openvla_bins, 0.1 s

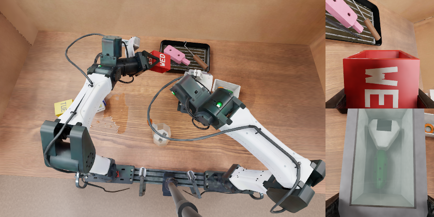R 112 -29 651, 7 -20 98, 99 15 -4, 71. L -41 -180 729, 75 -25 62, 61 -13 -79, 55. Camera 858, 1 -37 -93

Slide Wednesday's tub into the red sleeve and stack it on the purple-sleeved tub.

128 128 128 128 128 128 81 138 122 129 126 138 127 38
